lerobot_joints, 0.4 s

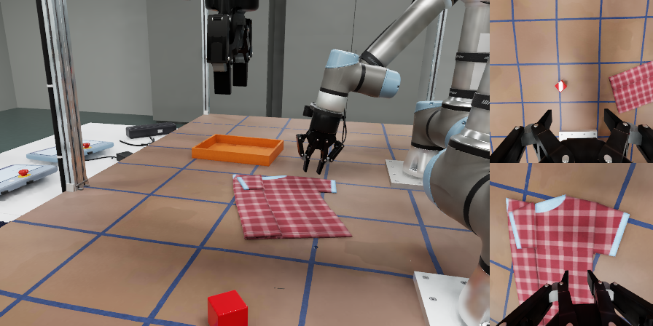R joints 109 -92 138 -149 -91 -269, 348 -115 83, 19 6 -98, -93 -31 -20, 35. L joints -70 -79 -97 -93 90 20, 438 392 359, 0 0 -100, 1 -100 0, 88. Camera 276 967 441, 23 -92 -31, -97 -24 1
{"right_j1.pos": 109.0, "right_j2.pos": -92.0, "right_j3.pos": 138.1, "right_j4.pos": -148.5, "right_j5.pos": -90.8, "right_j6.pos": -269.5, "right_grip.pos": 39, "left_j1.pos": -69.7, "left_j2.pos": -79.3, "left_j3.pos": -96.8, "left_j4.pos": -93.4, "left_j5.pos": 89.8, "left_j6.pos": 20.1, "left_grip.pos": 100}

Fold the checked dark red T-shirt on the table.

{"right_j1.pos": 108.9, "right_j2.pos": -93.3, "right_j3.pos": 134.9, "right_j4.pos": -132.9, "right_j5.pos": -90.7, "right_j6.pos": -269.4, "right_grip.pos": 40, "left_j1.pos": -69.7, "left_j2.pos": -79.3, "left_j3.pos": -96.8, "left_j4.pos": -93.4, "left_j5.pos": 89.8, "left_j6.pos": 20.1, "left_grip.pos": 100}
